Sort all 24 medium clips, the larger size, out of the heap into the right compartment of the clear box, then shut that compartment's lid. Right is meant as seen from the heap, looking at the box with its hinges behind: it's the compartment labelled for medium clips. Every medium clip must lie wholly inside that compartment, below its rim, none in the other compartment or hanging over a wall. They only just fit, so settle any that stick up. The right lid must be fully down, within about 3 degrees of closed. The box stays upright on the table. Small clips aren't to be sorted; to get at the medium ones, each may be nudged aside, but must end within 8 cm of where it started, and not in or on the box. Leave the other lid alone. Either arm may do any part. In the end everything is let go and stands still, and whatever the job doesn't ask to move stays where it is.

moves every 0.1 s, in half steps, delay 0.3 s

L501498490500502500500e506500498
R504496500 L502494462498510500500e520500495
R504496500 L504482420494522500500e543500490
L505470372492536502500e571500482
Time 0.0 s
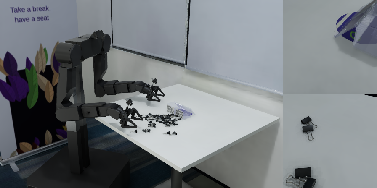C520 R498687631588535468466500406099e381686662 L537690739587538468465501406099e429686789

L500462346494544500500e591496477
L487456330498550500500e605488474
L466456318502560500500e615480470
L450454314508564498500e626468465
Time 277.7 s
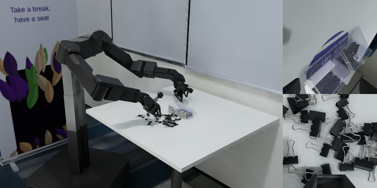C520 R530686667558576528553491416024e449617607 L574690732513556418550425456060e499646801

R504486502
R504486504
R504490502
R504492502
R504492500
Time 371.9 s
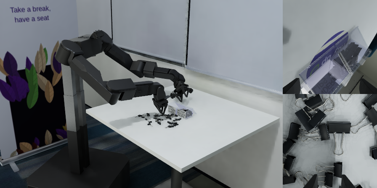C520 R533693678518598509537502407023e462633629 L574690732513556418550425456060e499646801

R504498496
R504498498
hold
hold
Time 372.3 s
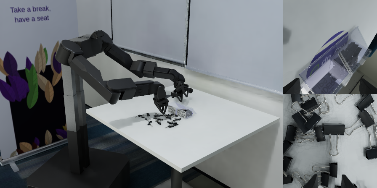C520 R534692677519598508536500407023e462632628 L574690732513556418550425456060e499646801

hold
hold
hold
R506518500500498504505
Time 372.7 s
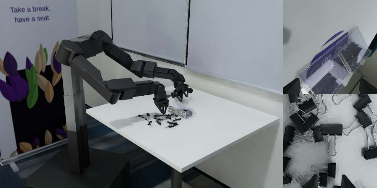C520 R534692677519598508536500407023e462632629 L574690732513556418550425456060e499646801

R510532499500496504505
R510538499498500506500
R505534510
R501534514
R495530510
R495528510e507498510
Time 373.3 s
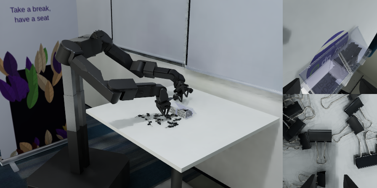C520 R538696675518598507536500407027e463632630 L574690732513556418550425456060e499646801

R493524512e507498510
R491518511
R495508512
R497506510
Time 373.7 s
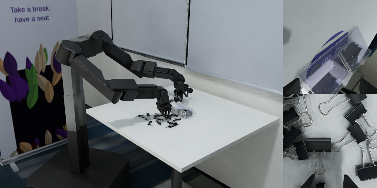C520 R538700675518598507536500407027e464632632 L574690732513556418550425456060e499646801

R497506512
R497506512
R495504512
R495504510
R494504504
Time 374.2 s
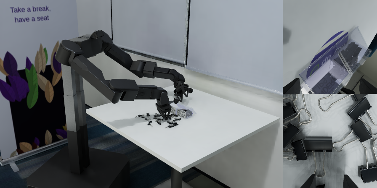C520 R538701675517598507536500407027e465632633 L574690732513556418550425456060e499646801

R498504504
R498504504
R500506504
R502510502
R502512500
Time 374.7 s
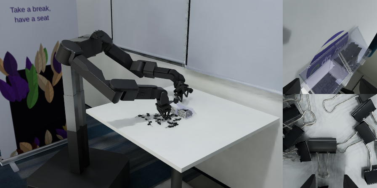C520 R538701676517598507537500407027e465632633 L574690732513556418550425456060e499646801

R500510498
R500508496
R498508498
R498506498500500500479
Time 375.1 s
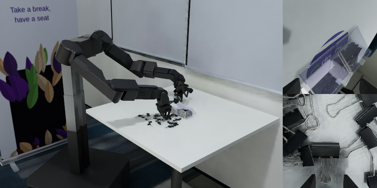C520 R538701677518598507537500407027e465632634 L574690732513556418550425456060e499646801

R498506498500500500479
R496506498500500502491
R496506498500500502506
R498504498500500500505
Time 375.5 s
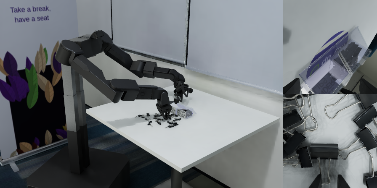C520 R539702676518598507537500407008e466632634 L574690732513556418550425456060e499646801

hold
hold
hold
R498502500500500500524
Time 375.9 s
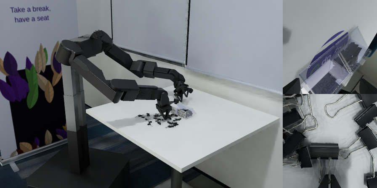C520 R538702676518598507537500407002e465632634 L574690732513556418550425456060e499646801

R498500500500500500524
R496490498500500500513
R496478498
R490444497
R489416487
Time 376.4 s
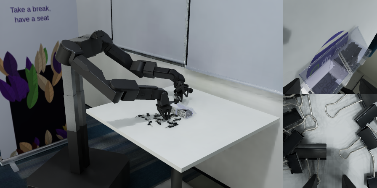C520 R538702677517598507538500407025e465632633 L574690732513556418550425456060e499646801

R498432492
R516452497502500492500
R510478501
R508484502
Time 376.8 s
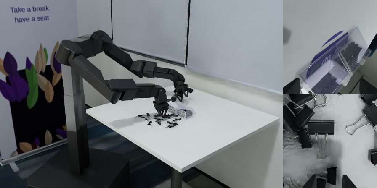C520 R534695675515599506538500407025e463631630 L574690732513556418550425456060e499646801

R508486502
R508486502
R506488502
R506490502
R504492500
R504494500
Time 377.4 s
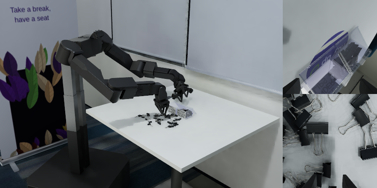C520 R534693675516598507537500407025e463629629 L574690732513556418550425456060e499646801

Re504490500
hold
R500500494
R496506498
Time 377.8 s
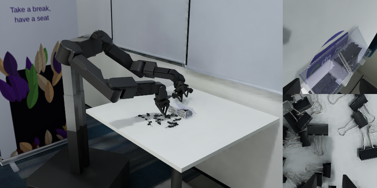C520 R535692676517598508537501407025e463629629 L574690732513556418550425456060e499646801

R496506500
R498506500
hold
hold
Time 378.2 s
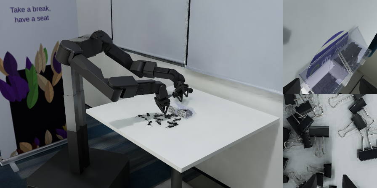C520 R536691676517598508537501407025e464628628 L574690732513556418550425456060e499646801

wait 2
R498514508498500506500
R499526516497500510500
R503528522495502510500
R503524522496500508500
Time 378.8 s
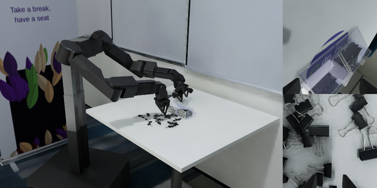C520 R535692676517598507537500407025e464628629 L574690732513556418550425456060e499646801

R503514510
R502514498e508488508
R500516498e508486506
R502516494
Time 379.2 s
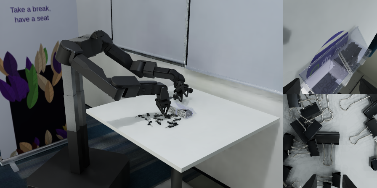C520 R536695679512599504538499407025e467628634 L574690732513556418550425456060e499646801

R510506495
R510508499
R506508504
R502506504
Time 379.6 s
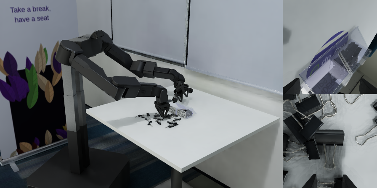C520 R535700679510599504537500407025e468628635 L574690732513556418550425456060e499646801

R500502504
hold
hold
hold
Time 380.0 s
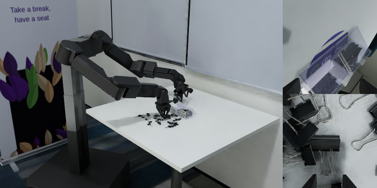C520 R536701679511599504537500407025e468628636 L574690732513556418550425456060e499646801

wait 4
R500502504
R500502506
R500502506
hold
hold
hold
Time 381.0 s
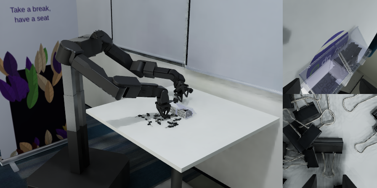C520 R536701680511599504537500407025e469628637 L574690732513556418550425456060e499646801

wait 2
R500504498
R502508498
R502510500
R500512502
R498512504
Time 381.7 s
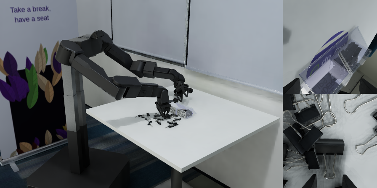C520 R536701680511599504537500407025e469628637 L574690732513556418550425456060e499646801

R496514502
R496512500
R494510502
R496506502500500500481
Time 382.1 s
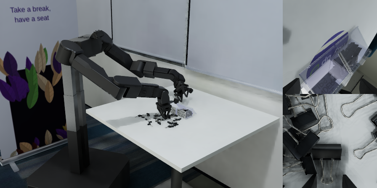C520 R537702680511599504537499407025e469628638 L574690732513556418550425456060e499646801

R496506502500500500481
R494506504500500502492
R494506504
R496506504
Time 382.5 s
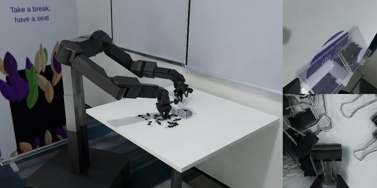C520 R537703679511599504537499407012e469629638 L574690732513556418550425456060e499646801

R496506502
R496506502
R496504500
R496504500
R496504500
R496504500
R496494500
R496482500
R496450496
R500420492
R507398490502498494491
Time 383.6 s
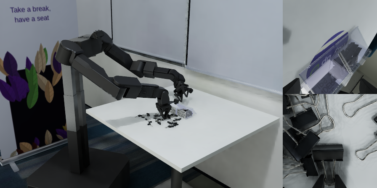C520 R537703680510599504536500407010e469628638 L574690732513556418550425456060e499646801

R521382487501500490491
R522414493501498490491e507440478
R516454497502498492491e507458490
R509480485496500496491
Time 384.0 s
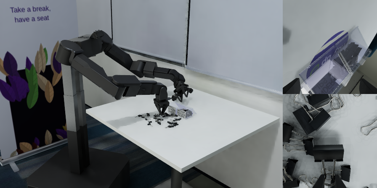C520 R533691680507600504536501407010e469625634 L574690732513556418550425456060e499646801

R509482485
R507482488
R507482488
R506488492
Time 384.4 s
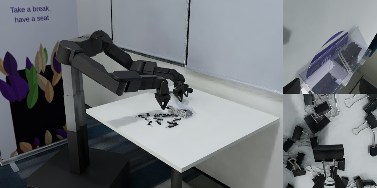C520 R535687681509599505537501407010e469620632 L574690732513556418550425456060e499646801

R506488496
R504490498
R502496498
hold
hold
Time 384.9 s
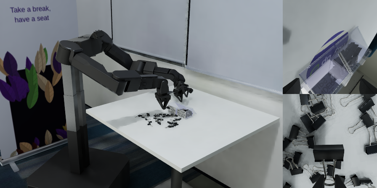C520 R535685680510599505537500407010e469619632 L574690732513556418550425456060e499646801

hold
R510498499500484494491
R518496501499470488491
R522494493495470486491
R523496489495470486491
R523498489495468486491
